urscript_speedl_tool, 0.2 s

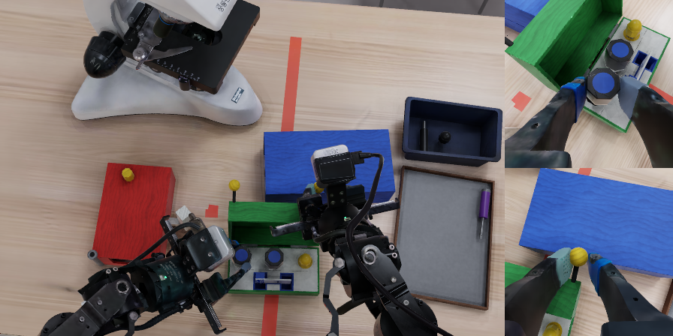R 92 798 268, -15 72 67, 98 0 22, 15. L -18 825 180, 73 56 39, 47 -1 -88, 26. Camera 890, 0 94 35, 100 0 0

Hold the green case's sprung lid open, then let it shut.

speedl(in_tool([0.000, 0.000, 0.000, 0.00, 0.00, 0.00]), a=5) # right
rq_move(255) # right
speedl(in_tool([-0.018, -0.011, -0.007, 0.00, 0.00, 0.00]), a=5) # left
rq_move(215) # left
